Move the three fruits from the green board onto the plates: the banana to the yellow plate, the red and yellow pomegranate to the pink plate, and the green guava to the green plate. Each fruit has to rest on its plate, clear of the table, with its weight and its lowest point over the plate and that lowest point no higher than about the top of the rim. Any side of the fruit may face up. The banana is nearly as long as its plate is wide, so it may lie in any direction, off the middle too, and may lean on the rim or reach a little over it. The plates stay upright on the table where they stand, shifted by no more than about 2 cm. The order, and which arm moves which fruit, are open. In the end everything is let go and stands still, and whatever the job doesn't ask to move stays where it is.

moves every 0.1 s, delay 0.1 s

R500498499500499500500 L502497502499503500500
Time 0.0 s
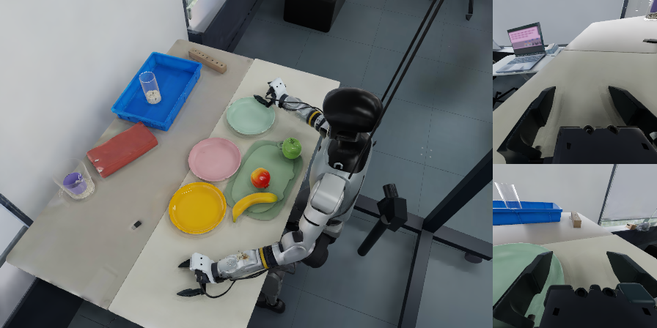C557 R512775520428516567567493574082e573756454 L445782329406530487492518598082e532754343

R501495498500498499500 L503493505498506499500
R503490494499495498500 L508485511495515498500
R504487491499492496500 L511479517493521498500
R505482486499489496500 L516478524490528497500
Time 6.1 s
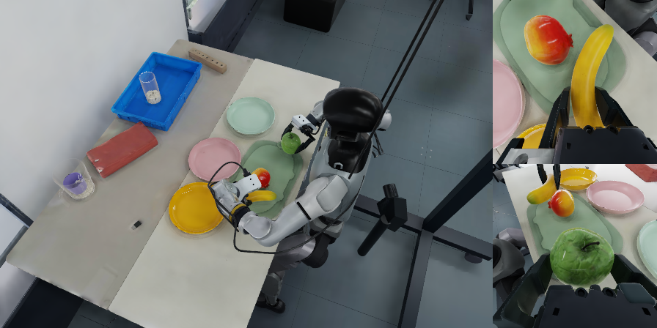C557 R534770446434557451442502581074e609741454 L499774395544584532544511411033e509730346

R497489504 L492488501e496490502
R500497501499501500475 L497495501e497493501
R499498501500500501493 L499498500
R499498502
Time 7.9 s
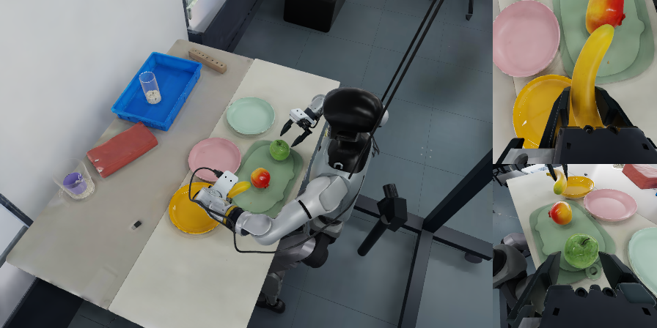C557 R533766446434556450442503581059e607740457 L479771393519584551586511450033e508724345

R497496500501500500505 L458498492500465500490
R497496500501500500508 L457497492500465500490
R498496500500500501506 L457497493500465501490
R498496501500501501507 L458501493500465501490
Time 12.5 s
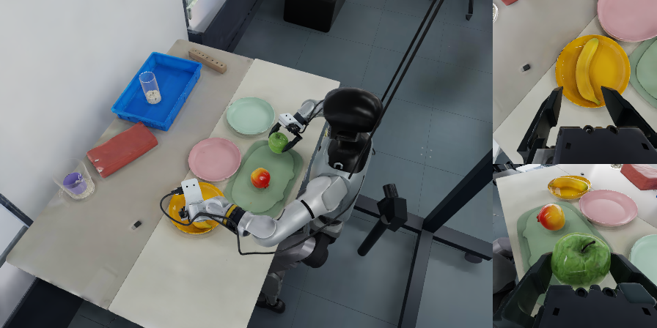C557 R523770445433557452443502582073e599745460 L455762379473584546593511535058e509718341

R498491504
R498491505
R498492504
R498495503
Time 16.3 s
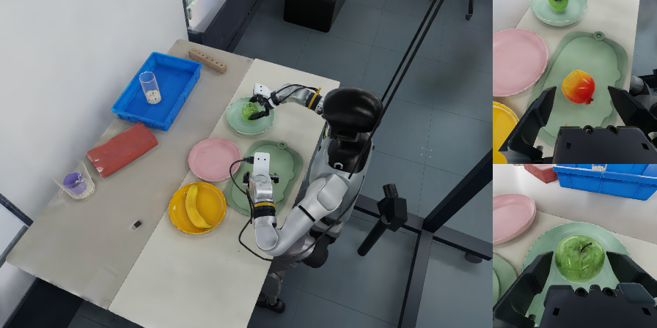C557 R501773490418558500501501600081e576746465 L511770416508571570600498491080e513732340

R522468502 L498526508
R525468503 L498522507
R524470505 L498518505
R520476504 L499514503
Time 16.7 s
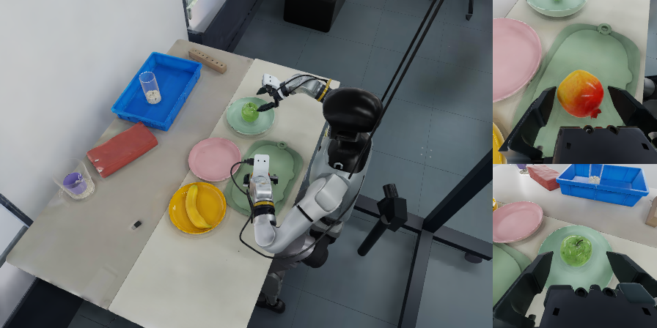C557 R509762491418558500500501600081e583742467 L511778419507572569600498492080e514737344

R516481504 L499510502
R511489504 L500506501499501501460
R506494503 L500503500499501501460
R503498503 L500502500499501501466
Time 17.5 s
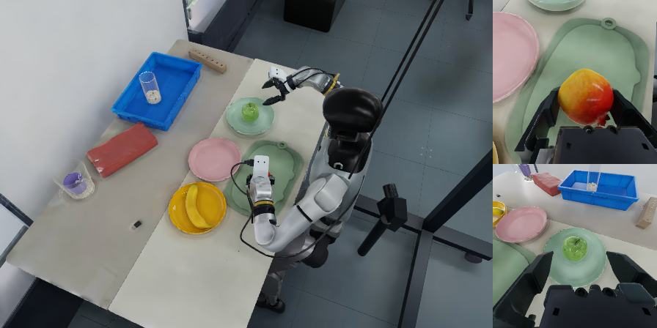C557 R513757492418557499500502600081e586739468 L511780420507572569600499492061e513738345

R502500502 L497482501
R502500501 L497477502
R501501500 L498482503
L497486503
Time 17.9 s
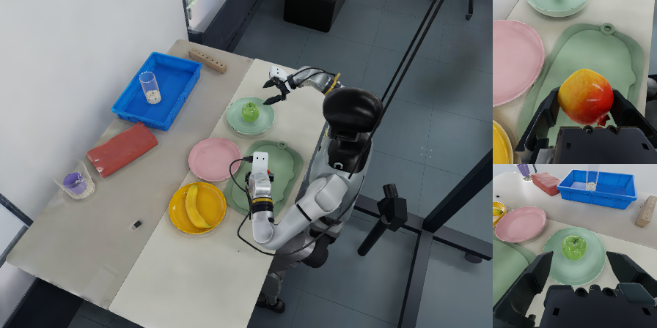C557 R513757493418557500501502600081e586739468 L510775420507573568600499491061e512736346

L495487504
L494487504
L494489503
L495491503
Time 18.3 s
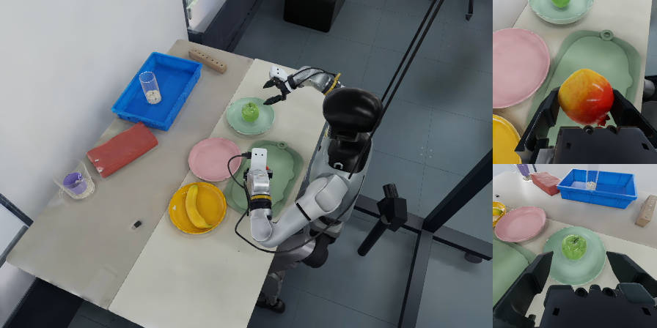C557 R513757493418557500501502600081e586739468 L508771421506573568600500491061e510734347

L494491503
L494490503
L495491504
L497494503
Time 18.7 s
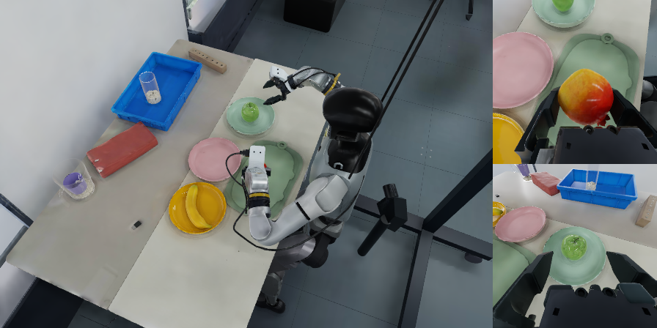C557 R513757492418557500501502600081e586739468 L507769421506573568600500491061e509733347

L498496502
L499497502
L498497502
L498497502
L499497501
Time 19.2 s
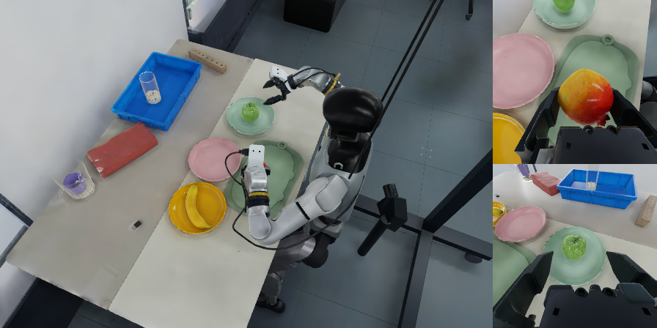C557 R513757492418557500501502600081e586739468 L507769422506573568600499492061e509733348

L500497501
hold
hold
hold
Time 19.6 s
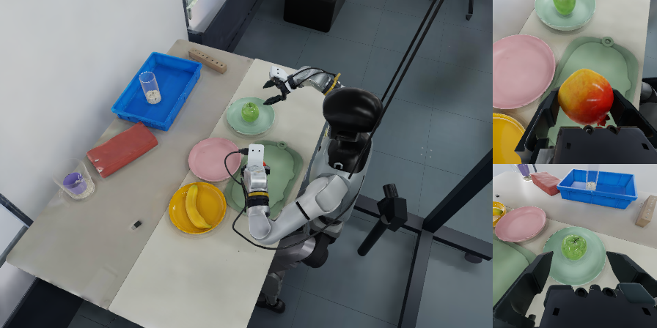C557 R513757492418557500501502600081e586739468 L507768422507573568600499492061e509733349

hold
L492500504500497500490
L484500508500493500490
L465500517500484500490
L451501524500477500490
L440502528499471500490
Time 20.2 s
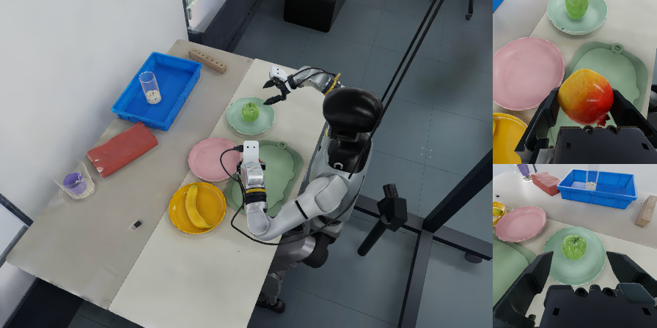C557 R513757492418557500501502600081e586739468 L498767428497571570600499505061e508733355

L435504527498469500490
L437509524498470499490
L439515521498472500490
L449523515499478501490
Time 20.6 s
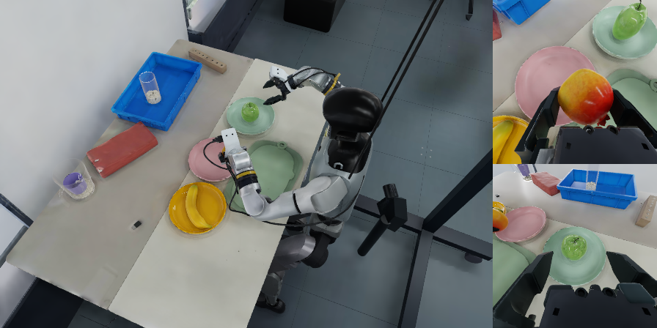C557 R513757492418557500501502600081e586739468 L478769440475572565592497538061e507734370

L460528511499484502490
L473527503498491502490
L484522500497495503490
L491514497498498503490
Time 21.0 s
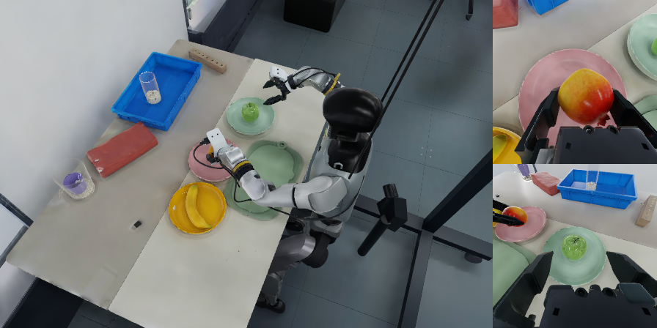C557 R513757492418557500501502600081e586739468 L468778443466572560585497552061e508734379

L496507499498500503490
L498503500498501502522
L500503500498502502522
L500501500498502502516
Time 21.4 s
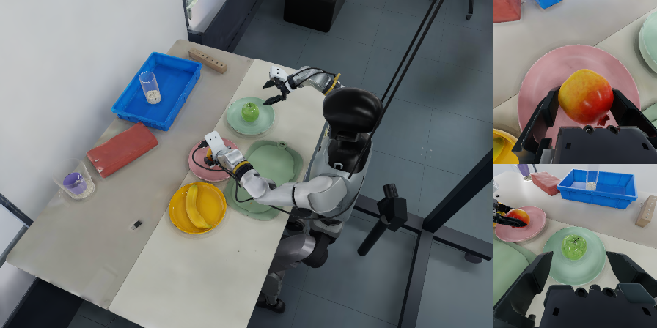C557 R513757492418557500501502600081e586739468 L467779442465572559585497553078e509734380

L500500501499502502500
L500501500498501502500
hold
hold
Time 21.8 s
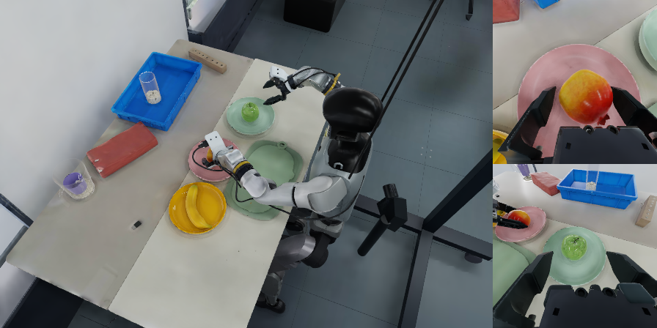C557 R513757492418557500501502600081e586739468 L467780443465572559585499552081e509734381

hold
hold
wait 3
L502493496
L504487493
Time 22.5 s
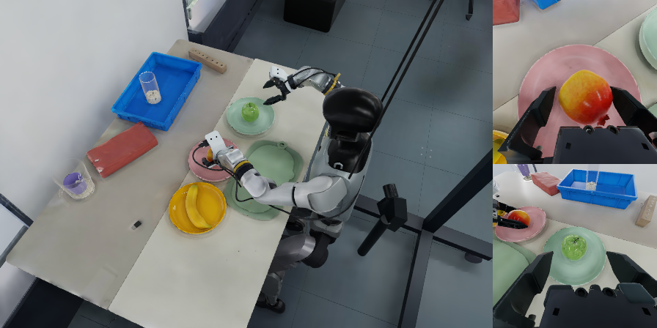C557 R513757492418557500501502600081e586739468 L467779442464573558585501552081e508734379

L512472485
L517462478
L522454474502502498500
L524453474502503498500
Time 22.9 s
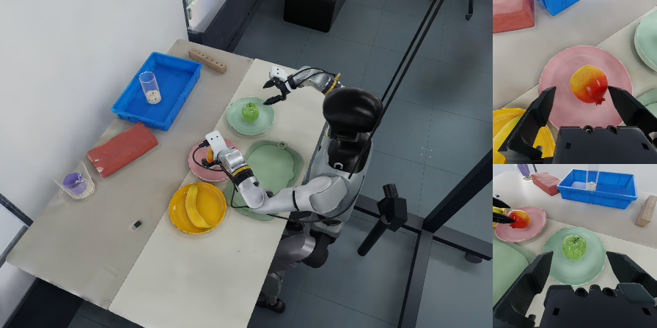C557 R513757492418557500501502600081e586739468 L469768434462573557585502553081e506734371

L520463480502502498500
L515476485502502498500
L508488492502501498500
L503495495
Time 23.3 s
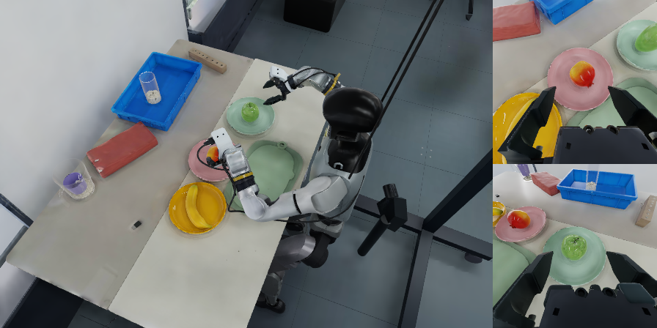C557 R513757492418557500501502600081e586739468 L474758428464572559586502551081e505733365

L502499498
L500499498
hold
hold
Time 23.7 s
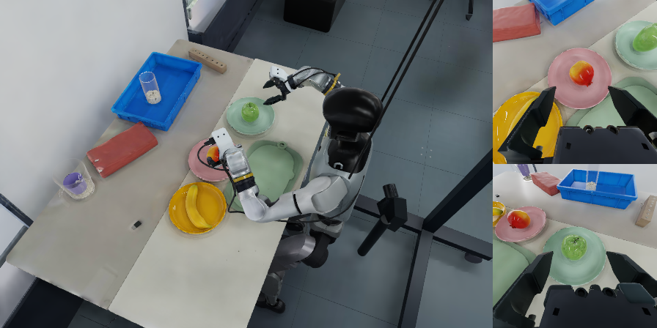C557 R513757492418557500501502600081e586739468 L474757428464572559586502551081e505733364

hold
hold
hold
hold
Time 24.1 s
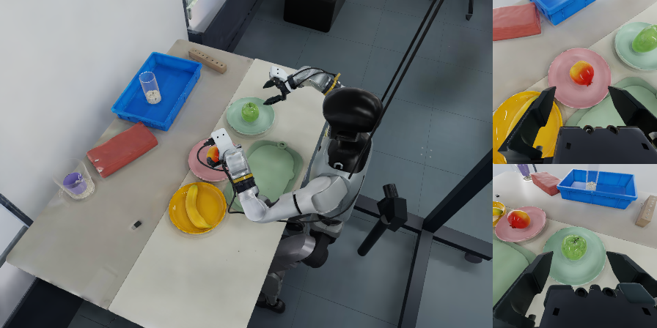C557 R513757492418557500501502600081e586739468 L474757428464572559586500551081e506733364

hold
hold
hold
hold
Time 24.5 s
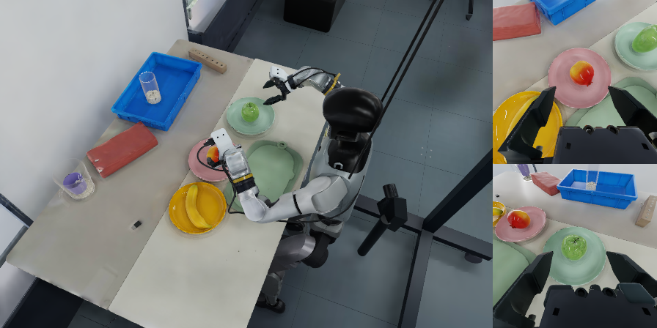C557 R513757492418557500501502600081e586739468 L474757428464572559586500551081e506733364

hold
hold
hold
hold
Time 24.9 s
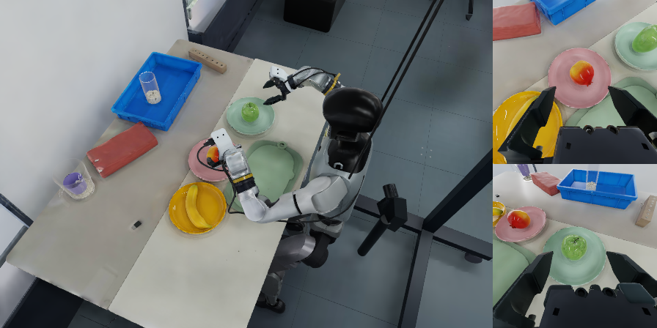C557 R513757492418557500501502600081e586739468 L474757428464572559586500551081e506733364

hold
hold
hold
hold
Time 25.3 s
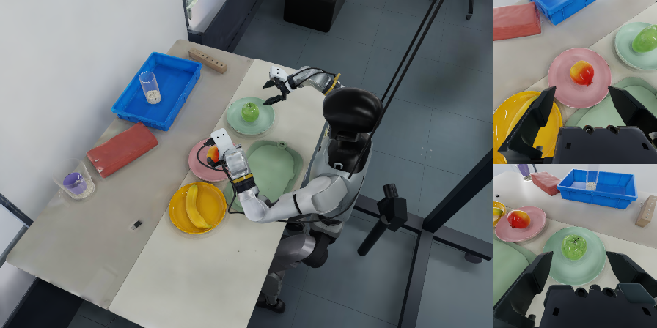C557 R513757492418557500501502600081e586739468 L474757428464572559586500551081e506733364

done
